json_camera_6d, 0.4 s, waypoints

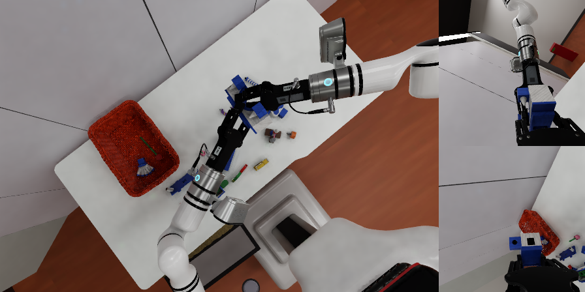R 56 -98 485, -91 11 40, 41 28 86, 36. L 52 -70 477, 47 -88 7, 42 29 86, 53. Camera 825, 0 -9 -100
{"right": {"position": [0.056, -0.098, 0.485], "rotation": [0.022, -0.953, 0.303, 0.415, 0.285, 0.864], "gripper": 0.036}, "left": {"position": [0.052, -0.070, 0.477], "rotation": [0.774, 0.380, -0.506, 0.418, 0.293, 0.860], "gripper": 0.053}}

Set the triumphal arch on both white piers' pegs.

{"right": {"position": [0.056, -0.098, 0.485], "rotation": [0.022, -0.953, 0.303, 0.415, 0.284, 0.864], "gripper": 0.000}, "left": {"position": [0.052, -0.070, 0.477], "rotation": [0.774, 0.380, -0.506, 0.418, 0.293, 0.860], "gripper": 0.000}}
